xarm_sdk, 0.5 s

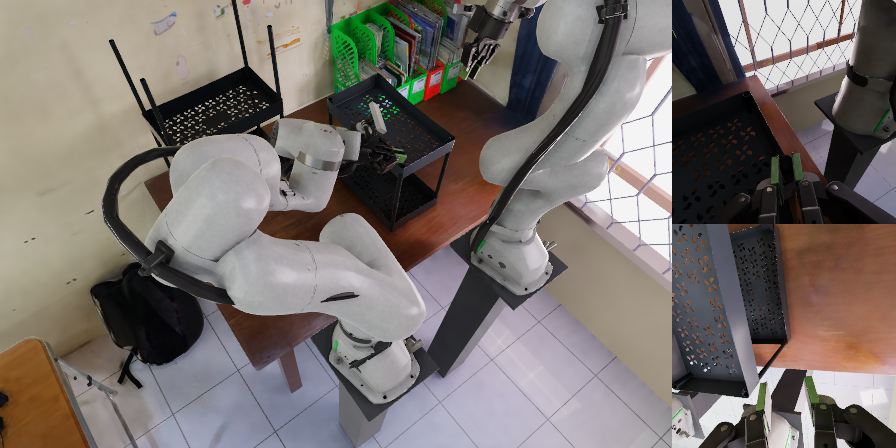R 372 -401 407, 1 34 -94, 2 -94 -34, 36. L 277 -84 357, -30 -84 -45, -94 34 0, 14. Camera -285 499 1219, 46 -32 -83, -57 -82 -1
right.set_servo_cartesian([371.8, -401.1, 407.0, -160.0, -0.7, 0.9])
right.set_gripper_position(353)
left.set_servo_cartesian([277.1, -84.4, 357.1, 179.6, -63.5, -109.4])
left.set_gripper_position(134)

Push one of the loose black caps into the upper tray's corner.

right.set_servo_cartesian([372.1, -401.2, 406.8, -159.9, -0.7, 0.9])
right.set_gripper_position(346)
left.set_servo_cartesian([275.1, -92.3, 355.0, 179.9, -64.7, -109.5])
left.set_gripper_position(0)
